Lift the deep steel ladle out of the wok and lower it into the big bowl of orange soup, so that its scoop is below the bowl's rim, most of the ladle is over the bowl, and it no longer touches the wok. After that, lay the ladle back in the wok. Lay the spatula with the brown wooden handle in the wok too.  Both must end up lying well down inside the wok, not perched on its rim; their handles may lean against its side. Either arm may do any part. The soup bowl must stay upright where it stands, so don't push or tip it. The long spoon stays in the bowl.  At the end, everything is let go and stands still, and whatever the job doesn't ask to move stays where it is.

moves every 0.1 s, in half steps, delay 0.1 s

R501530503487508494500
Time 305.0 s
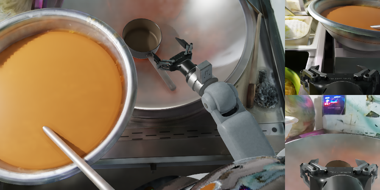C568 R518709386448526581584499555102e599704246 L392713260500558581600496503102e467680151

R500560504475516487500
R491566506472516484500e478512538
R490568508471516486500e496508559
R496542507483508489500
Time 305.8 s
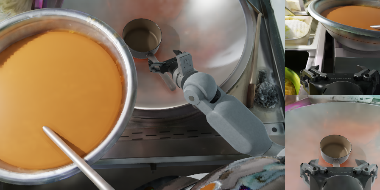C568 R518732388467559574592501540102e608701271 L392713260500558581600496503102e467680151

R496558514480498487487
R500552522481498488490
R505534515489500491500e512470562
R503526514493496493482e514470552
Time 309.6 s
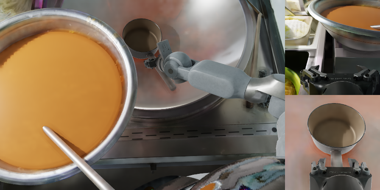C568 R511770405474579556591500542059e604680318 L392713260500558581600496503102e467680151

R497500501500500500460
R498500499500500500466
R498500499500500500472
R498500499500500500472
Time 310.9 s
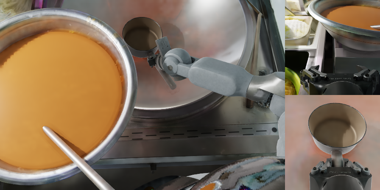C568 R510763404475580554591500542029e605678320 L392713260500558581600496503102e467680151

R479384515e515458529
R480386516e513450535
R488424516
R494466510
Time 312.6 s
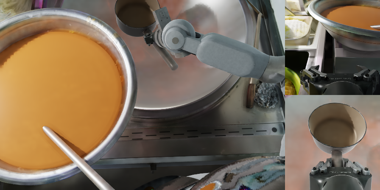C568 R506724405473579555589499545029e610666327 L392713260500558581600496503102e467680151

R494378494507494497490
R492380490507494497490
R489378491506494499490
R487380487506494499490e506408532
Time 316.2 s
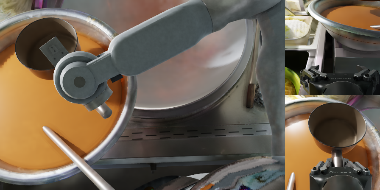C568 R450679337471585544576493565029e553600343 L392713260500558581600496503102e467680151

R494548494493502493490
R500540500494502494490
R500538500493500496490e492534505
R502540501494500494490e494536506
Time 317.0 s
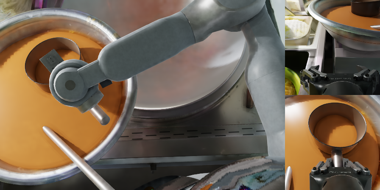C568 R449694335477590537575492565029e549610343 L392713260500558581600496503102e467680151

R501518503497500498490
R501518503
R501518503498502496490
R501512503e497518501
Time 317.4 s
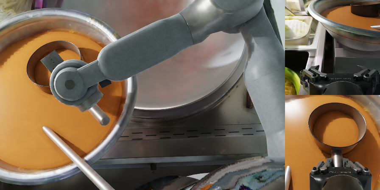C568 R449697335478591535575493566029e548611343 L392713260500558581600496503102e467680151

R501506503e499516502
hold
R501500506
R501500506
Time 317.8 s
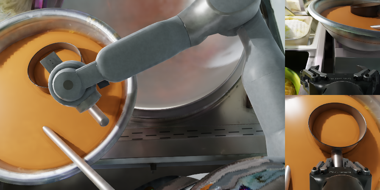C568 R449699334479592534575493565029e547613343 L392713260500558581600496503102e467680151

R500502504
R501502503
hold
hold
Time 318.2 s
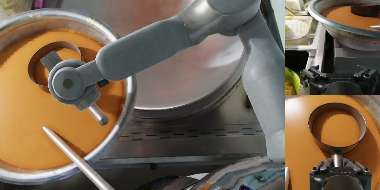C568 R449699335479592535576493565029e548613343 L392713260500558581600496503102e467680151

hold
R501452506507500507490
R501404510515500514490
R501374517520500517490
R510378521520500517490
R531394541516502515490
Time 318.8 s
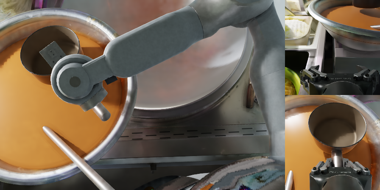C568 R450681338472586543577492564029e553606344 L392713260500558581600496503102e467680151

R547408556516506512490
R554442561512508508490e575456498
R550470551506506506490e567462495
R552484552503506502490
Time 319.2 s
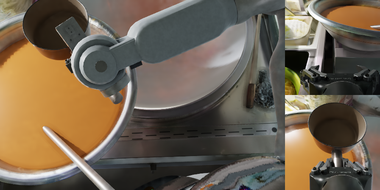C568 R459667348468579552580493560029e566598344 L392713260500558581600496503102e467680151

R536488537503506502490
R532492535503504502490
R542498541502504501490e549484494
R554498556502508501490e558484492
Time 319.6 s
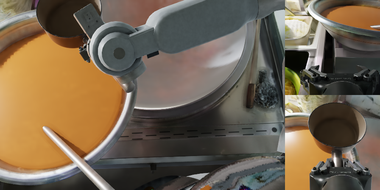C568 R467665357469578554582492557029e576596344 L392713260500558581600496503102e467680151

R537496538502506501490
R534498536502506501490
R540498542502504501490
R553498555502508501490
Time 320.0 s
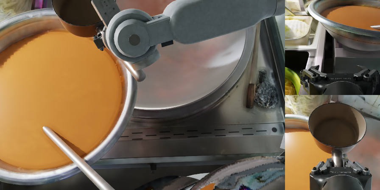C568 R475665366471578556584492554029e585595343 L392713260500558581600496503102e467680151

R536498537
R534502536499504502490
R541504543501506503490e543496489
R554506556502510501490e548500488
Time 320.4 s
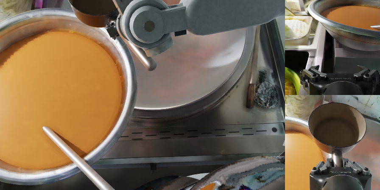C568 R483666374473577557586493551029e593596342 L392713260500558581600496503102e467680151

R536502537502506501490
R531510537501506503490
R537524543499506502490
R550534551499510502490
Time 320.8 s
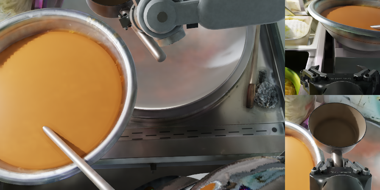C568 R491668382475577559588493547029e600597340 L392713260500558581600496503102e467680151

R534522536499508502490
R527532529499506502490
R524546530499506502490
R537562535497510501490
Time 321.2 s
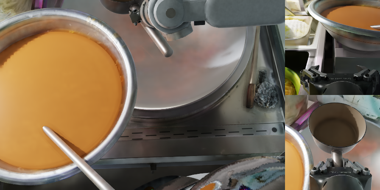C568 R498674390477576560590494543029e605601340 L392713260500558581600496503102e467680151

R523540524497506501490
R516542520498506503490
R510556518498506503490
R518576516496506502490
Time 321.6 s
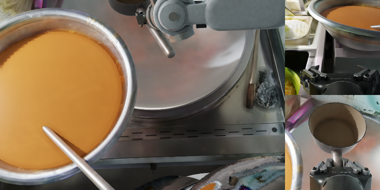C568 R502684395478577560592495539029e607606340 L392713260500558581600496503102e467680151

R511550512e504534505
R506550509497504501490e500538504
R500558507498506503490
R501574506495506504490
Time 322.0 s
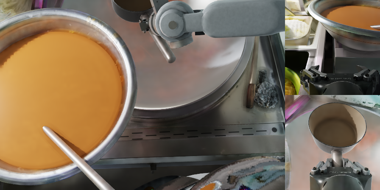C568 R504696397480578559593497536029e607612341 L392713260500558581600496503102e467680151

R501552503
R501550506497504501490
R497560505
R501576503496504502490e490548505
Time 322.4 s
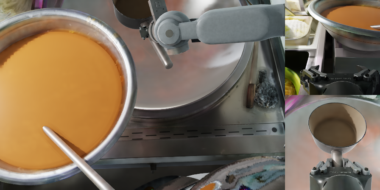C568 R504707398480579558594499534029e605618342 L392713260500558581600496503102e467680151

R502554501e494538501
R500550504498504503490
R495556508498504503490
R500574504496506502490
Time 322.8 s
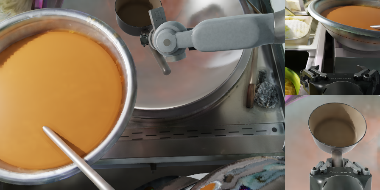C568 R505720398480580557595501532029e603625343 L392713260500558581600496503102e467680151

R502552504
R501550503499504502490e491538499
R496560507498504503490e489546498
R498576503496504502490
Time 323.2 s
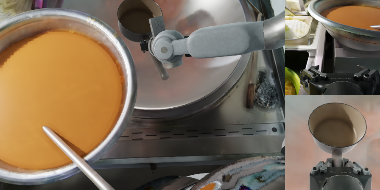C568 R505732399481580556596502529029e601631343 L392713260500558581600496503102e467680151

R500550504
R500548504499502502490
R497560505498504503490
R503576502
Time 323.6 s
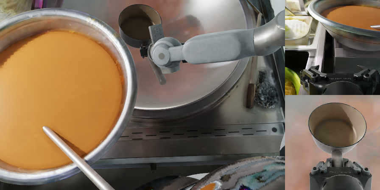C568 R505743400481581555596504528029e598638343 L392713260500558581600496503102e467680151

R502552501e490538494
R501548503e491538492
R495550504
R499552502
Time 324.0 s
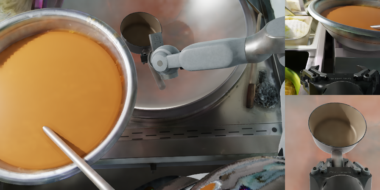C568 R505755400482582555596504527029e595645342 L392713260500558581600496503102e467680151

R499540502
R499532502
R496522502
R497518501
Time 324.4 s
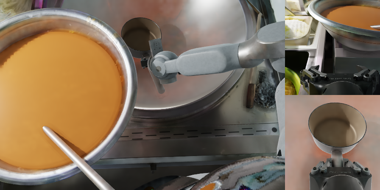C568 R506763400482582555596504526029e592650341 L392713260500558581600496503102e467680151

R498514503
R499514502
R496514502
R496514502
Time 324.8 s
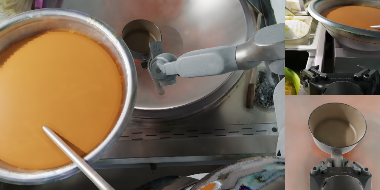C568 R506766400482582555596504526029e591652341 L392713260500558581600496503102e467680151

R497514501e499518494
R499508502e502514494
R497504501
R498498503
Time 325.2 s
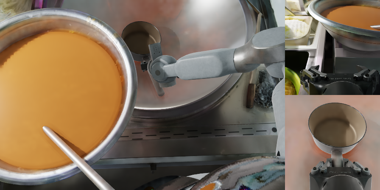C568 R505769399482582555596504527029e591654340 L392713260500558581600496503102e467680151

R496498502
R494498501
R496498502
R497498501
hold
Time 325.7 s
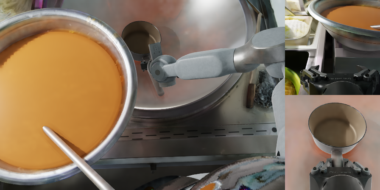C568 R505769400482582555596504526029e591654340 L392713260500558581600496503102e467680151

hold
R500498500500500500532
R500498500500500500532
R500500500500500500527
R501502498500500500510
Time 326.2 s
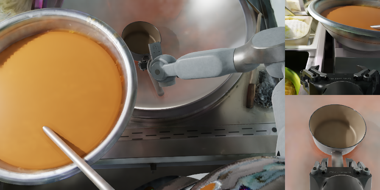C568 R505768400481581555596504526053e591654340 L392713260500558581600496503102e467680151

hold
R502502497
R502502497
hold
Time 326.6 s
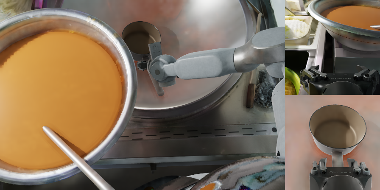C568 R505768400481581555596504526059e591654340 L392713260500558581600496503102e467680151

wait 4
R507462478504506505500
R514420456510512511500
R512398451514516519500
R511396457517518522500
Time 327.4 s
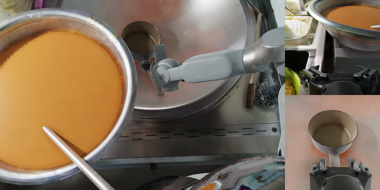C568 R508759396482577561598507520059e598652339 L392713260500558581600496503102e467680151

R516414475518520524500e556506476
R518426490520522525500e544518476
R524444496518524524500
R523446501518522521500
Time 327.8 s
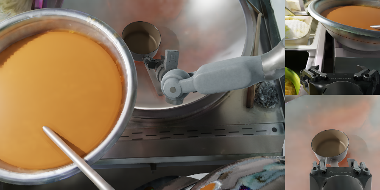C568 R513741393481564575597522506059e608652335 L392713260500558581600496503102e467680151

R523444505519522522500
R525444506519522522500e527538470
R527448503519522522500e525548464
R529450502517526522500
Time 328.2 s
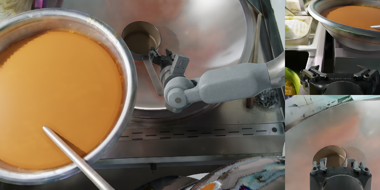C568 R518729395485548586593537495059e612656331 L392713260500558581600496503102e467680151

R538448500517528518500
R540442500519528515500e514560456
R559454490513532506500e509560456
R574462485508534498500
